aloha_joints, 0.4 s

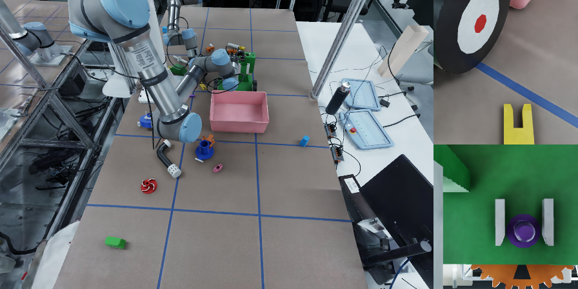R joints 34 -54 99 -177 248 24, 444 44 283, 2 100 0, -100 2 1, 65. L joints -6 -109 -101 -131 -81 -27, 247 68 18, 25 -41 -88, -85 -53 1, 47. Camera 420 -1132 1012, -3 57 -82, 100 5 0
[-0.113, -1.908, -1.767, -2.293, -1.406, -0.464, 0.54, 0.590, -0.940, 1.729, -3.089, 4.329, 0.418, 0.74]

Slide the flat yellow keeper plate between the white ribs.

[-0.113, -1.908, -1.767, -2.293, -1.406, -0.464, 0.09, 0.590, -0.940, 1.729, -3.089, 4.329, 0.418, 0.74]
